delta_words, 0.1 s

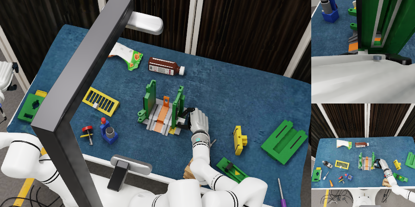R 97 1423 739, -80 50 34, 38 -3 93, 18, tips -14 81 137, -25 116 136, -27 81 80, -45 84 77, -63 89 72. L -507 1231 810, 24 89 40, 9 -43 90, 42, tips 12 73 141, 25 131 141, 30 85 81, 49 88 78, 67 93 74. Camera 1502, 0 87 50, 100 0 0

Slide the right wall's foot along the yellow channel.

R right 2 away 4 tipaway 0 close 18t500500500i500499500 L right 0 tipaway 0 open 5t500501500i500500500
